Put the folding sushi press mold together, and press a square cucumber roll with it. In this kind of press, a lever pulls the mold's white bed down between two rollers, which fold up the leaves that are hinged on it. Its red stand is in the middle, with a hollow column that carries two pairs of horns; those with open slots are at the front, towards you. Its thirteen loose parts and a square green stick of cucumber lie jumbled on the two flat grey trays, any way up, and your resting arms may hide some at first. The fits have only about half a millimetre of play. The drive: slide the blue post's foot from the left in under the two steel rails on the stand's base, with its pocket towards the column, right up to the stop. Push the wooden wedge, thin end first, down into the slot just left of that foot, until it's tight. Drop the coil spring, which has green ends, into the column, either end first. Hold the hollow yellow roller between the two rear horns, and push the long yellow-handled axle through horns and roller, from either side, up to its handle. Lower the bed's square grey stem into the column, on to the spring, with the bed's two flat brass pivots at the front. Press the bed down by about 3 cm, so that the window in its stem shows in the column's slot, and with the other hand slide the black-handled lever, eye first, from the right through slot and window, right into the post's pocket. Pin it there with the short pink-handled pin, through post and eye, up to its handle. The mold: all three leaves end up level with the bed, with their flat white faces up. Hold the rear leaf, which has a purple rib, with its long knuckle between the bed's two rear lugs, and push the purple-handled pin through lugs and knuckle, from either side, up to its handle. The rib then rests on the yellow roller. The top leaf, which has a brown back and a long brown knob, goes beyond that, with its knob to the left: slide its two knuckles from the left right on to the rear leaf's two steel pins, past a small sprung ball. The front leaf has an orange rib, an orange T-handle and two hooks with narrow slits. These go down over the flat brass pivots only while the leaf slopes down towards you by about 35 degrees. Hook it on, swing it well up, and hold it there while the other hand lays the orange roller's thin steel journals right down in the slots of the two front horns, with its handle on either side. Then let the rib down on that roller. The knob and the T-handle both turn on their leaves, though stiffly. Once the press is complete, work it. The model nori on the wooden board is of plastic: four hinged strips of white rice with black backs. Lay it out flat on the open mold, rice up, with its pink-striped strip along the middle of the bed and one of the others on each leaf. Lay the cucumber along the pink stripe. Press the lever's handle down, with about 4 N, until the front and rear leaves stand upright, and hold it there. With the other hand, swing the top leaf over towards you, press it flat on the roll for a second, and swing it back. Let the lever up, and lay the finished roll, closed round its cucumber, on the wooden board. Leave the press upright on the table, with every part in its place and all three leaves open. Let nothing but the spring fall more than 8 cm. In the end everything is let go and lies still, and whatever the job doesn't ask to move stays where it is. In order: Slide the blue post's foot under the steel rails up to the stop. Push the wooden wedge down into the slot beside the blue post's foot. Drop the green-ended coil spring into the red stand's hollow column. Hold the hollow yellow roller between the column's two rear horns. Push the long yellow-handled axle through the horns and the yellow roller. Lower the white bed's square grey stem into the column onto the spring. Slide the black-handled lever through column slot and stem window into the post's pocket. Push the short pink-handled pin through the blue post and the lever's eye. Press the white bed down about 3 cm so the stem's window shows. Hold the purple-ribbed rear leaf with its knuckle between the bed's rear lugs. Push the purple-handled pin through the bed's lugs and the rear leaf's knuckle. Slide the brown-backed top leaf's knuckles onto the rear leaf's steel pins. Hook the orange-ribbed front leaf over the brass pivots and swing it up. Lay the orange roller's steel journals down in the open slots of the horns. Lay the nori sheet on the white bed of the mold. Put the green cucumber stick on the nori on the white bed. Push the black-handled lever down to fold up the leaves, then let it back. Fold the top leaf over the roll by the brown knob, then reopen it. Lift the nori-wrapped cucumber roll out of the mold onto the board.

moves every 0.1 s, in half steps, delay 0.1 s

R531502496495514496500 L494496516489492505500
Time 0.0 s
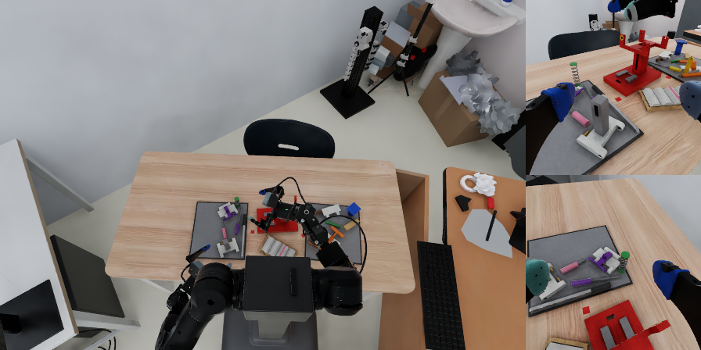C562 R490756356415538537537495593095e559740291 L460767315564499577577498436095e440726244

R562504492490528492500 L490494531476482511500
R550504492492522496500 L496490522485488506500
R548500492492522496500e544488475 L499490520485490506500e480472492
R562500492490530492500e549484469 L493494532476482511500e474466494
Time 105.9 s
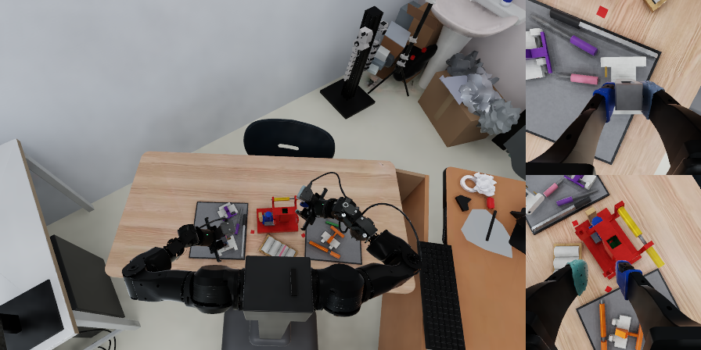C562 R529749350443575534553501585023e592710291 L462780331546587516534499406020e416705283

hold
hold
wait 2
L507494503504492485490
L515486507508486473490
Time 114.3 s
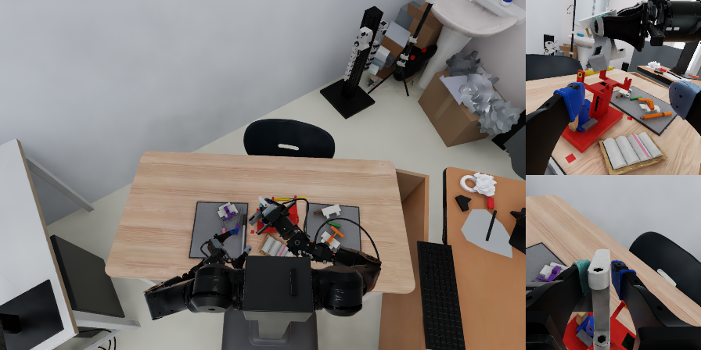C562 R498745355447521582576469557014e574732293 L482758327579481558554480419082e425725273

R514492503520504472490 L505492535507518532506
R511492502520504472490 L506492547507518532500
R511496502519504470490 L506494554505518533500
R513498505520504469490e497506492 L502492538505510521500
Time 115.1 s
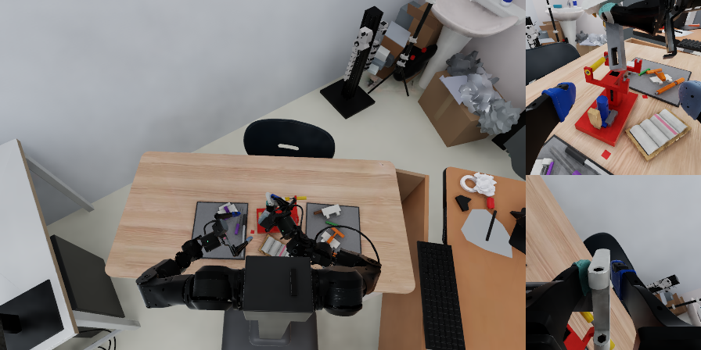C562 R504743358459516590554425538014e574733291 L483757338589503544545499410094e421719279

R512510507519504468490
R513510505520504469490e494510487
R513514505520504469490e492512481
R516520506516506470490
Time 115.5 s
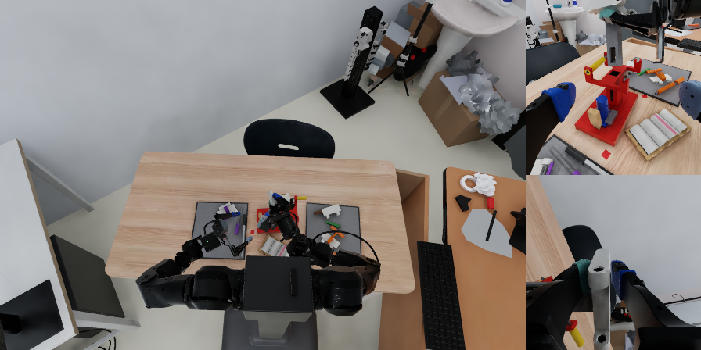C562 R506745359464510593535410524014e574733291 L483757338590504544544499410094e421719279

R516520506517506469490
R515520504520506469490 Le497492509
R512522504519504470490 Le497492509
R512524504515504473490e489514483 L498496504
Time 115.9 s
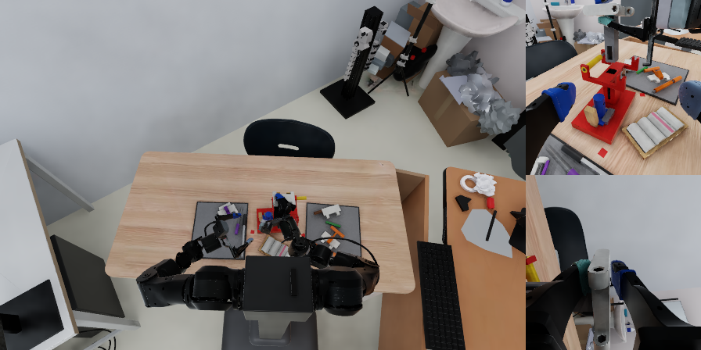C562 R509748360468504595515402509014e573734290 L483758337590504543544498410094e421719280

R511524502513504477490e486516480 L498496504
R510526500508506483490
R507522500504504492490
R503518501
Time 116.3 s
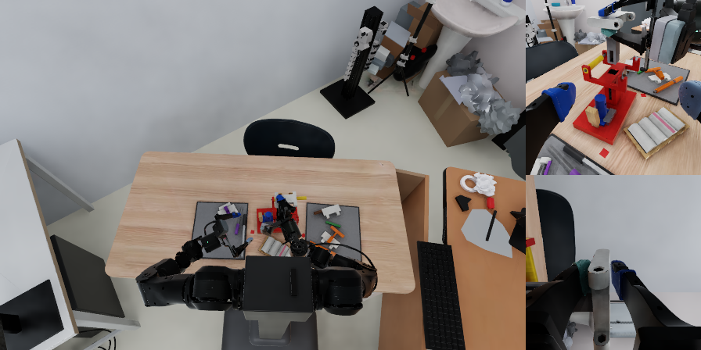C562 R511752361470500596500400500014e572736288 L483758337590504544544498410094e421719280

R501520497
R498518497
R498518497e490510485
R498512497e491510484
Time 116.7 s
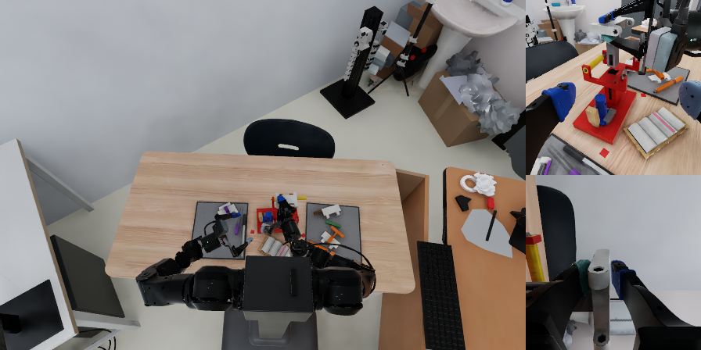C562 R511755361471500596500400500014e570737288 L483758337590504544544498410094e421719280

R503506498
hold
hold
hold
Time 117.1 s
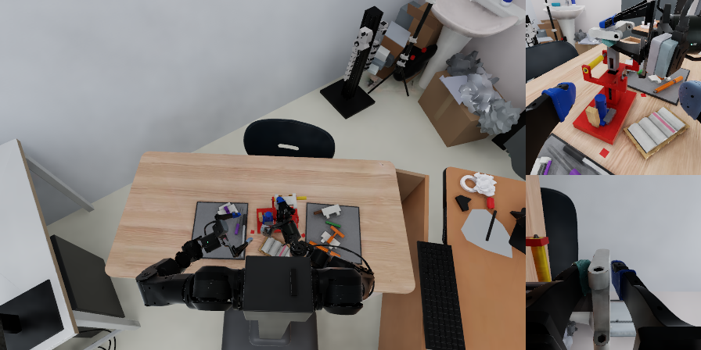C562 R511756361471500596500400500014e569737286 L483758337590504544544498410094e421718280

R503506501
R502510503
R502508503
hold
hold
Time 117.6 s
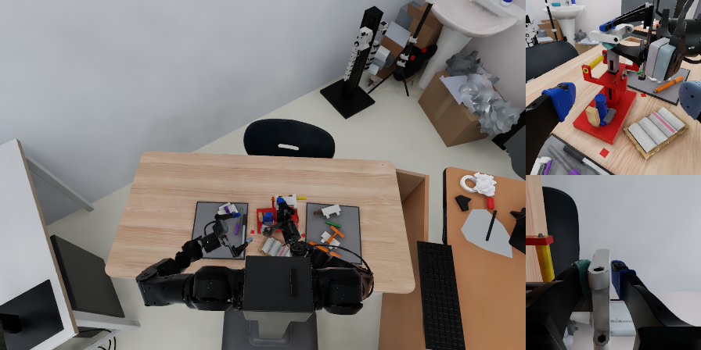C562 R511757361471500596499400500014e569738286 L483758337590504544544498410094e421718280

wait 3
R499506498
R499510498
R498514497
R498516497
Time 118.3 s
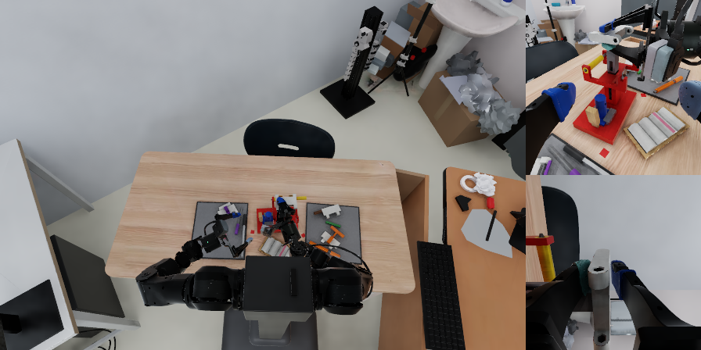C562 R511758361472500596500400500014e568738286 L483758337590504544544498410094e421718280

R498516497
R499516498
R499514498
R499512498
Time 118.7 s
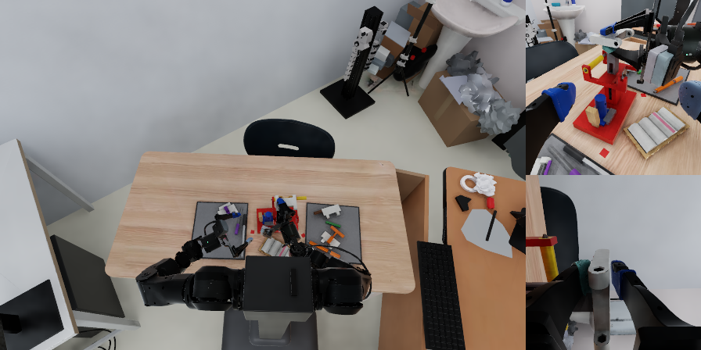C562 R511759361471498596501400498014e568739286 L483758337590504544544498410094e421718280

R499510498
R499504498
R499504498
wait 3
R500510500
R500516500
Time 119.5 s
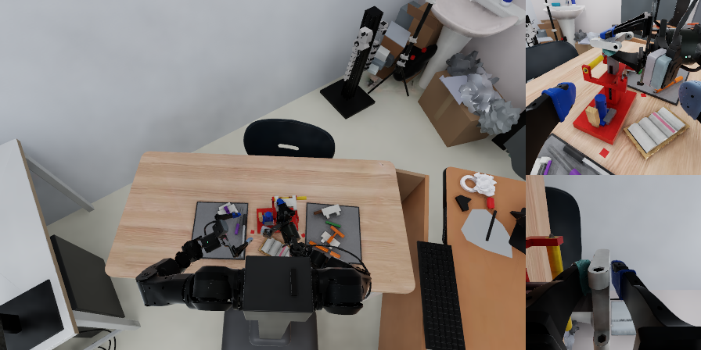C562 R511761361471499596500400499014e567739286 L483758337590504544544498410094e421718280

R502512499
R503510501
R501512502
R501514502
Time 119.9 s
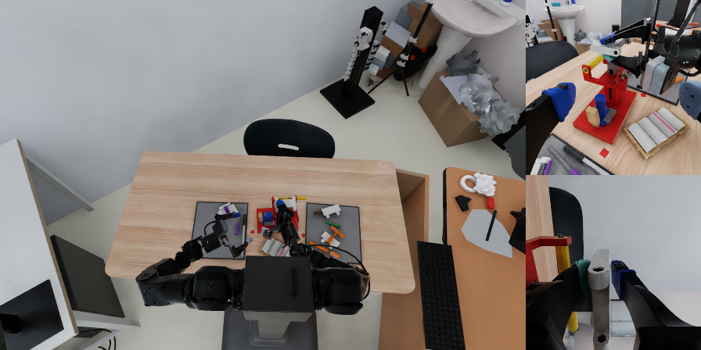C562 R511763361471500596499400499014e566739286 L483758337590504544544498410094e421718280

R501508502
R501506502e490506490
R501508502e488508489
R502508499501502502514
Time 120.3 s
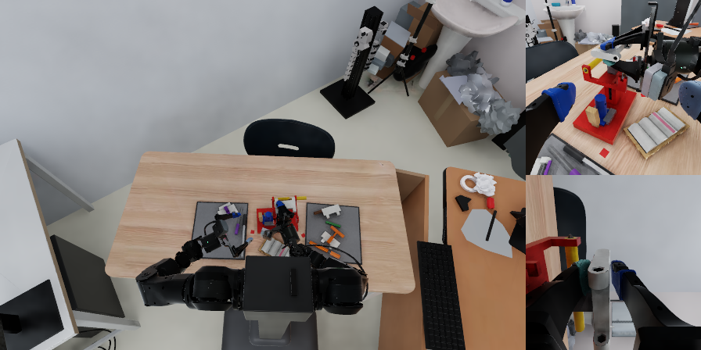C562 R511766361471500596499400500014e565740286 L483758337590504544544498410094e421718280

R502502499501500502512
R503500501501500502509
R504498502
R504498502
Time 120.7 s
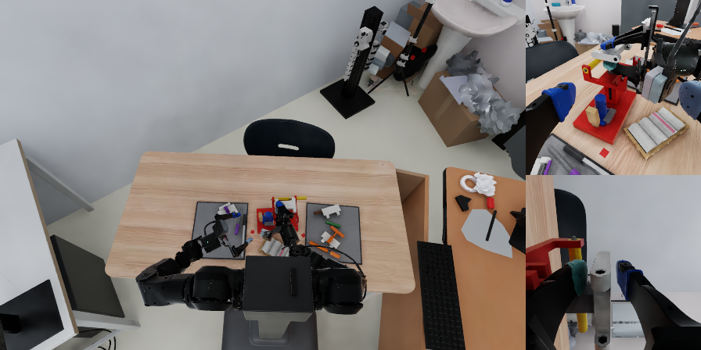C562 R511767361470500595499400499024e564740285 L483758337590504544544498410094e421718280

R504498502
hold
hold
hold
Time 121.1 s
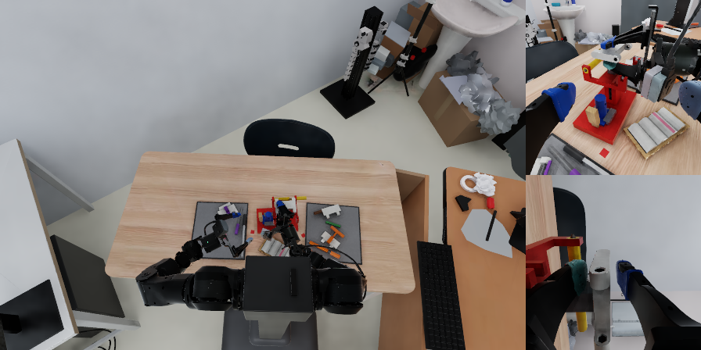C562 R511766361471499596500400499024e564740285 L483758337590504544544498410094e421718280

hold
R502500499497500499500
hold
R502500499498500501475
R503500501497500499475
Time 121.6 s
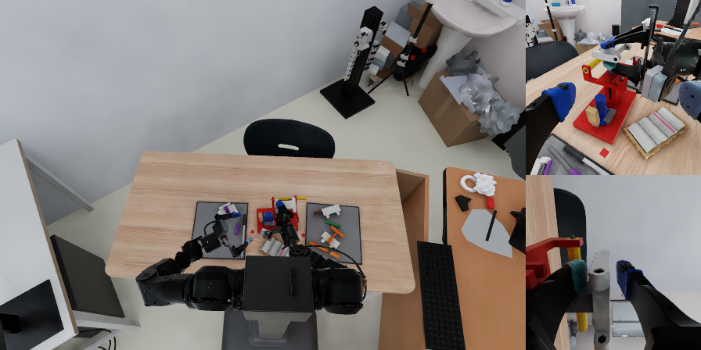C562 R511766361471499596500400499019e564740285 L483758337590504544544498410094e421718280

R503494501497500499487
R503486501500502500486
R503474501500502500486
R503470501
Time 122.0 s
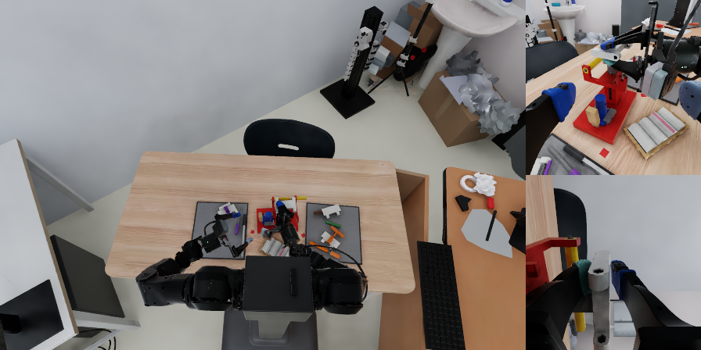C562 R511765361471501596500400501014e565740285 L483758337590504544544498410094e421718280

R504466502
R504466502
R502466503
R501466502503500501490
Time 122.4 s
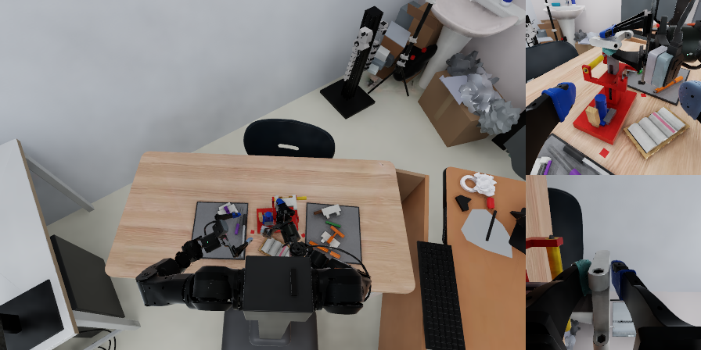C562 R511759361471501596500400501014e567739284 L483758337590504544544498410094e421718280

R501466502
R501464502
R501472504
R501484504
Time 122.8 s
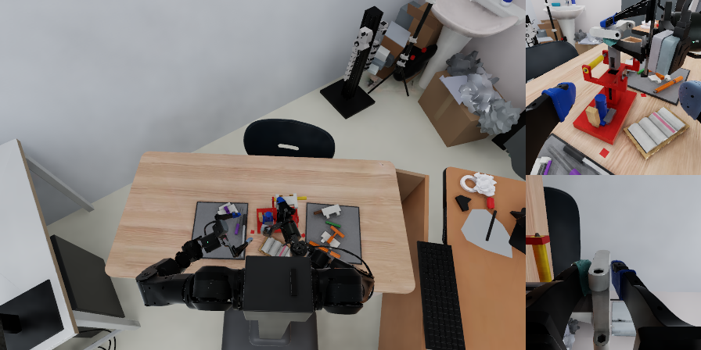C562 R511755361471502596500400502014e569738284 L483758337590504544544498410094e421718280

R501490504
R502492503
R502492503
R501492504
R499494503
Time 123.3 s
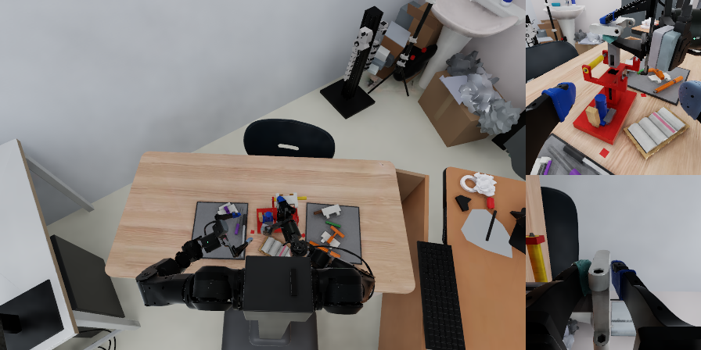C562 R511754361471502596500400502014e570738284 L483758337590504544544498410094e421718280

R498496501
hold
hold
R503492493492504513490
R507484488484510526490
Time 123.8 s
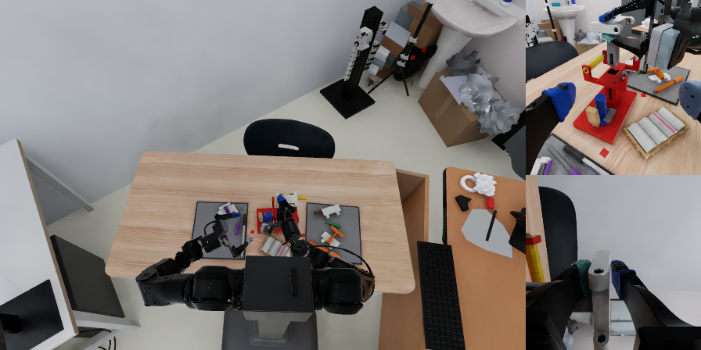C562 R511753361472502596501400502014e570738284 L483758337590504544544498410094e421718280

R507484485483512531490
R506492484480510531490
R507494485480512531490
R507492485483512531490
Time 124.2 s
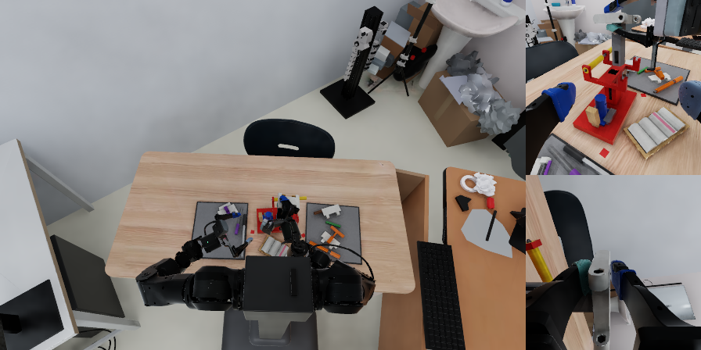C562 R513750359479509597523404514014e569738282 L483758337590504544544498410094e421718280

R505496487481512532490
R505496487481512532490
R505496487481512532490
R505498487481512532490
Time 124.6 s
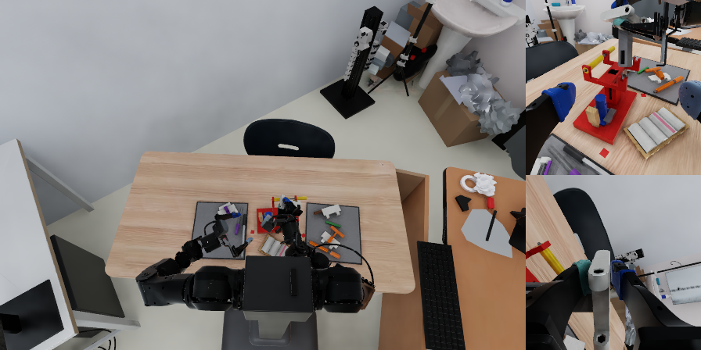C562 R515749357485518597544413523014e569739279 L483758337590504544544498410094e421718280

R505498487481512532490
R507498485481512532490
R507498485481512532490
R505498487481512532490
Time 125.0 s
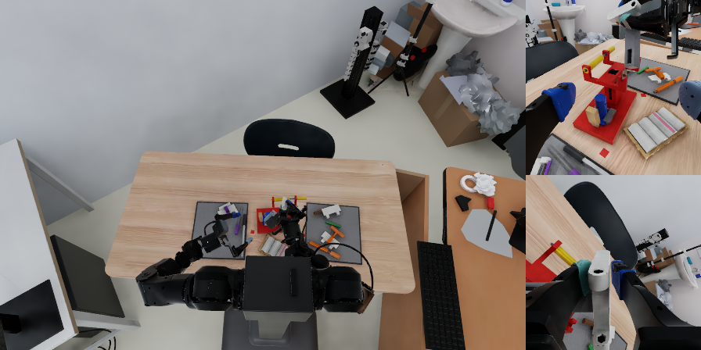C562 R517749355488529595564429529014e567740276 L483758337590504544544498410094e421718280

R505498487483512531490 Le497494509
R505498487483514531490 Le497494509
R505500487481514532490
R505500487482512534490
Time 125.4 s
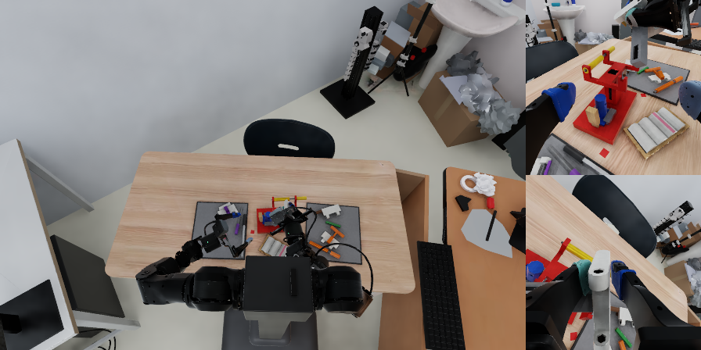C562 R519749353490539592580449531014e566741273 L483758337590504544544498410094e421718281

R508502487481512532490
R508502487481512532490
R507500488483514531490
R507502488481514530490
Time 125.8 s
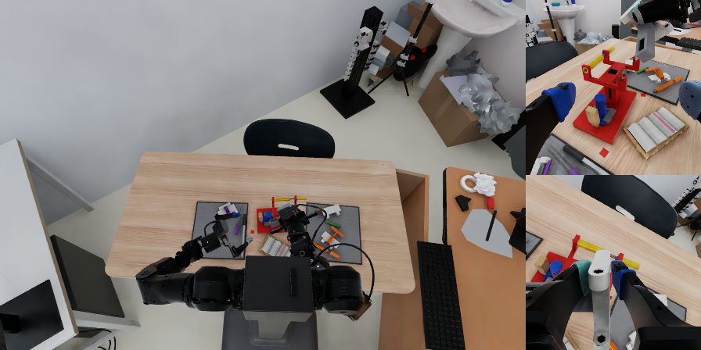C562 R521749351488548587592472528014e564741271 L483758337590504544544498410094e421718281

R505502487481512532490 L518500490516498501460
R508502487481512532490 L534502479532498500460
R508502487481514532490 L546502471535498498460
R507502488483514531490e475506481 L543510471534496501465
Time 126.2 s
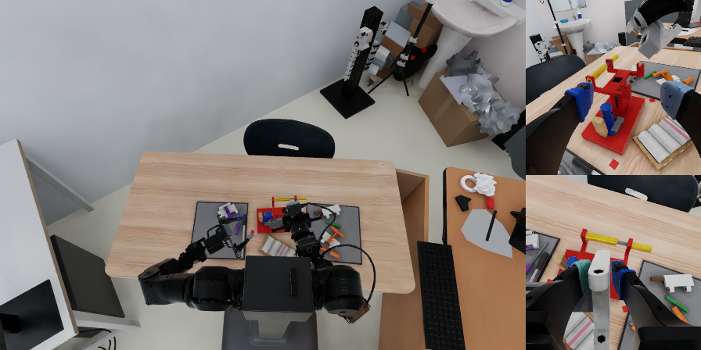C562 R522749348484557581597497522014e562742269 L487757336589498546546514412055e422720281

R507504488483514531490e471506479 L541506475536496500478
R507506488480512531490 L541506475536496500492
R508506487480512531490 L538508474536496502500
R508504487481514532490 L540508473534496501500
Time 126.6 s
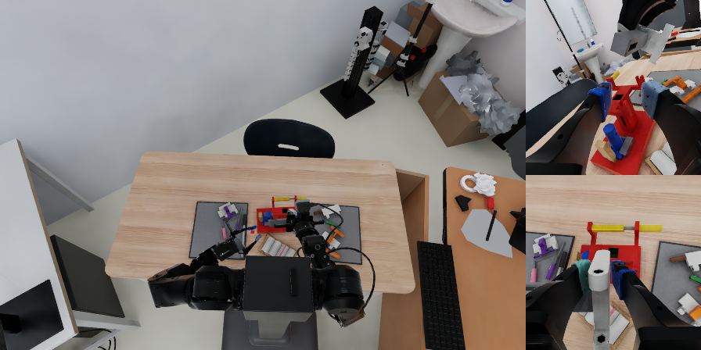C562 R523750346477563575597520512014e558743266 L495757332587485547549538421027e427727280

R508506487481514532490 L540508473534496501500
R508506487480514531490e465504485 L540508473534496501500
R508508487480514531490e464504486 L541508475536496502500
R507508488481514532490 L541508475536496502500
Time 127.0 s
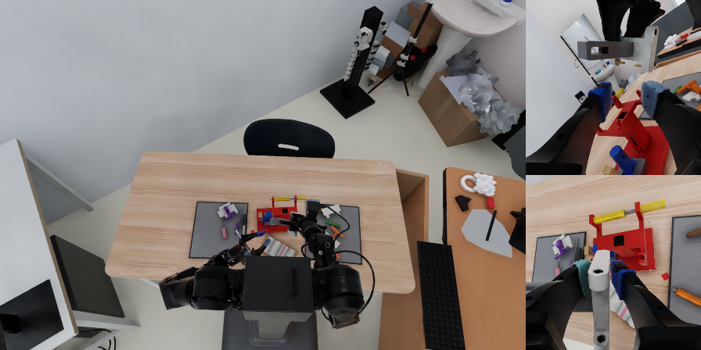C562 R525750344470567568591542499014e554743264 L503757328586473544551559437027e433733279

R508512487480514531490 L539506476536496500500
R508514487478514532490 L540506477537496501500
R507514488480512528490 L541500489527498501500e543528485
R508514490485510520490 L538494498514500500500e538522481
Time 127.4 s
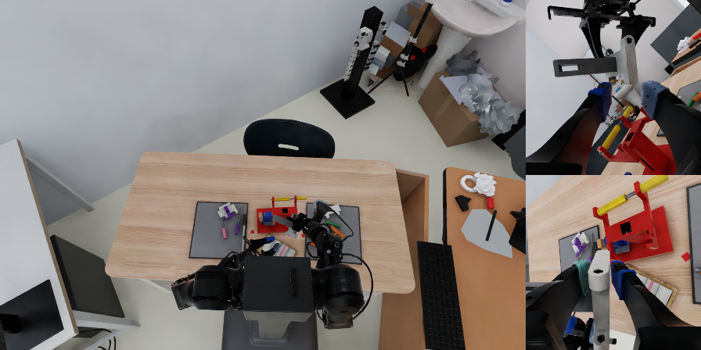C562 R527751342461567563579560485014e550744263 L511757323585463537551574456027e440739279

R503512491487506516490 L529492507509496499500
R502512492489504515490 L526496502506498501500
R499508496492504510490e509498496 L516498501
R502512492487508516490e507498493 L506498498e515508483
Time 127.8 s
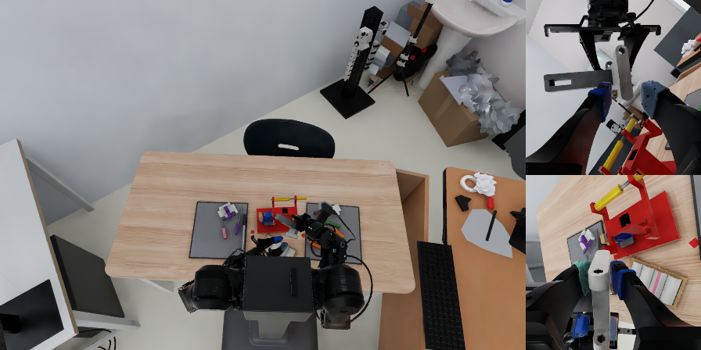C562 R528752341456567560571567478014e549744262 L516756324585461535551577461027e445742277

R505516487483508521490 Le516508477
R505516489485506517490
R504516492489506515490
R499518491488506518490
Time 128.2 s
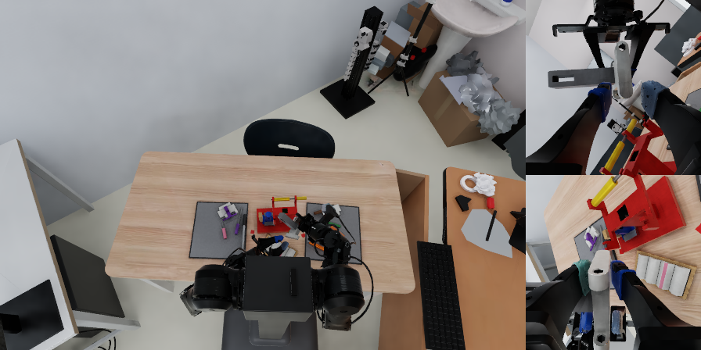C562 R529753340452566558562572470014e550744262 L517756324585461535551577462027e447742275

R502522489486508519490
R500518490488506518490e507496488 Le516506484
R500512493492504510490e513496491 Le516506484
R501512494
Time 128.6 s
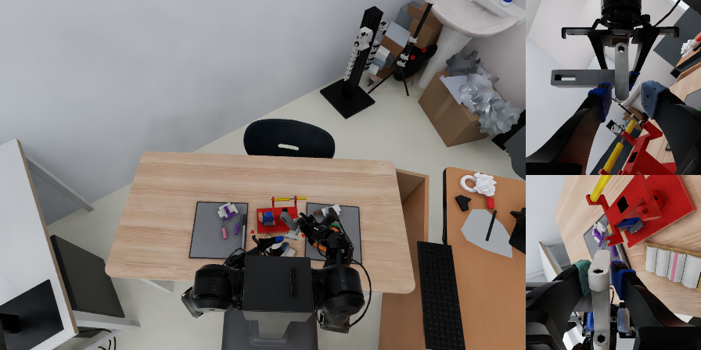C562 R529755339447563556552577463014e549743260 L517756323585461535551577462027e448743274

R497508495
R497506495
R497506495
R497506495
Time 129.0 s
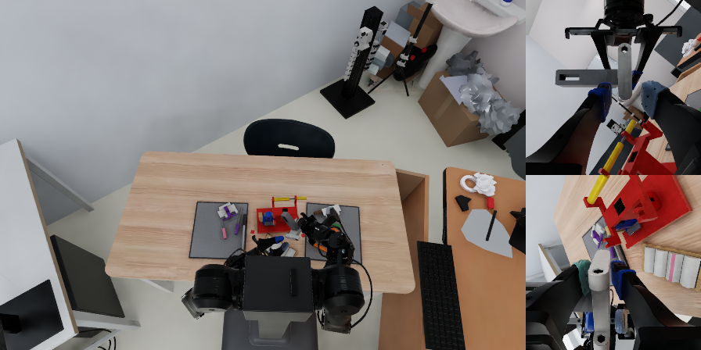C562 R529755339447564556552577462014e550743260 L517756324585461535551577462027e448743273

R497506495
R498504497
hold
hold
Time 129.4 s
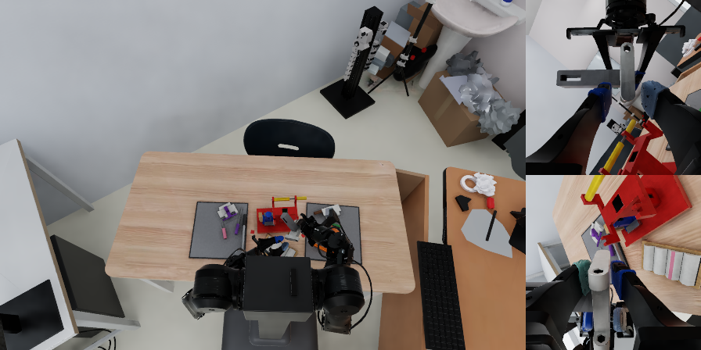C562 R529756339447564555552576461014e550743260 L517756324585461535551577462027e449743273

hold
L512496504
L522492507501500497500
L523488509
L515494507
L511494509
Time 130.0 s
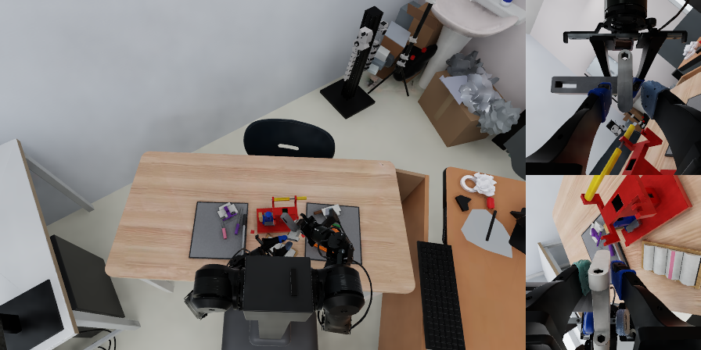C562 R529756339447564555552576461014e550743260 L520755324584460536553576461027e451744273

L513492508e515506494
L515490507e519506492
L507492510
L508496504
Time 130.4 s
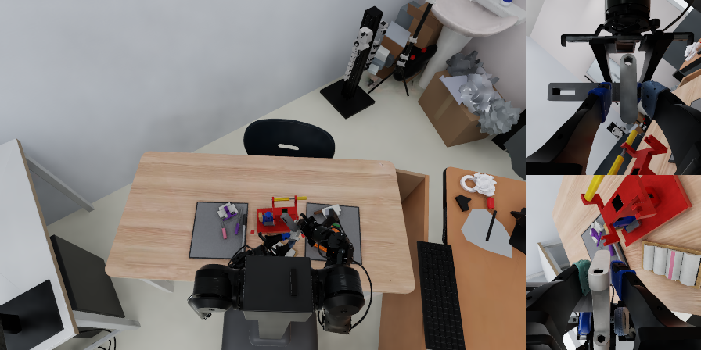C562 R529756339447564555551576461014e550743260 L523753325584459535552576462027e453745273

Re511498498 L512496507
Re511498498 L509496506
L504498502500500500473
L501500502501500502473
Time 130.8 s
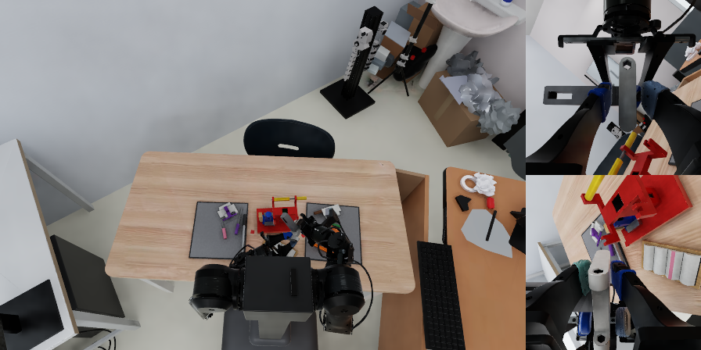C562 R529756339446564555552576461014e551743259 L524753326584459535553576462020e454745273

R502500499500500500514 L501498502501500502487
R502500499500500500512 L499498503500500500487e507502495
R500500500500500500509 L499498503500500500487e507502495
hold
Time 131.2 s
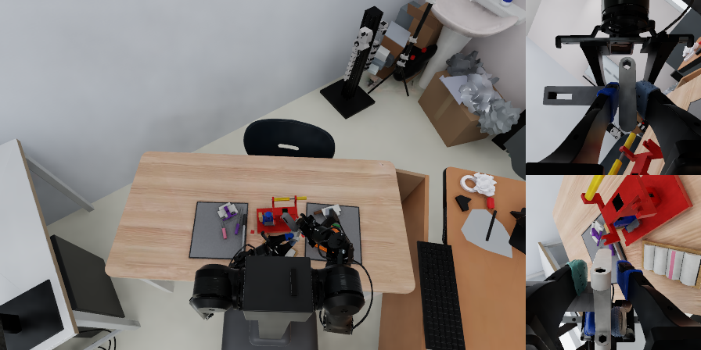C562 R529756339446564555551577461024e551743259 L525753326585460534551577461014e454745273

hold
hold
hold
hold
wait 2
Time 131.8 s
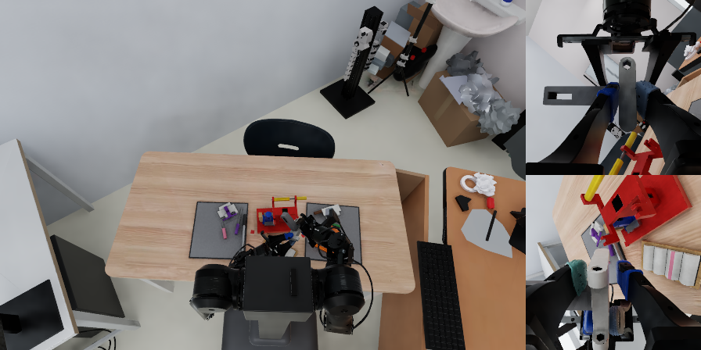C562 R529756339447564555552576461024e551743259 L524753326585460535552577462014e454745273

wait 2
R510486490
R523474480
R532466461507498495500
R537466451513496491500
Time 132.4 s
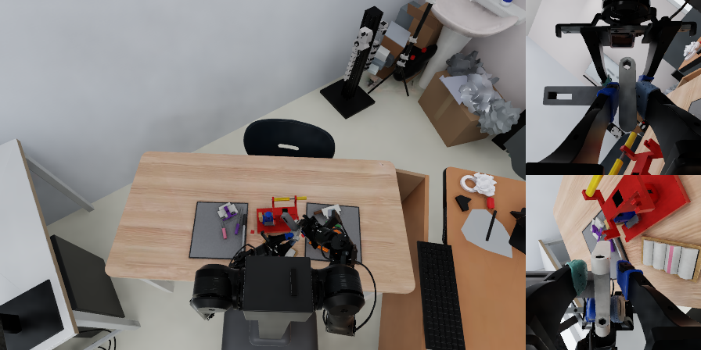C562 R531753336446564555552577462024e553742257 L524753326585460535552577462014e455745273

R529476454521490488500 L497500509487502492490
R523488463526486485500 L492498517474504484490
R519498475528486484540e504470449 L492500520468504481490
R519500482526486485540e506474459 L492502520468504481490
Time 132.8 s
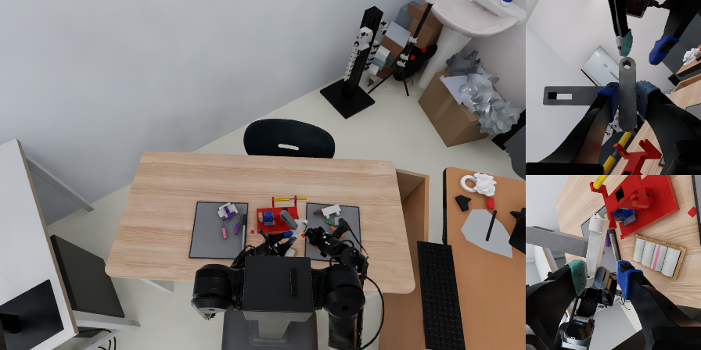C562 R536749327445559559560577479031e553737247 L524752328582458539557567452014e455745272

R518502488525484483540 L494500519468506481490
R520500494526484482537 L492500520469506483490
R519500496528484484525 L492500520469504483490
R520500501528484484510 L492502520468504481490
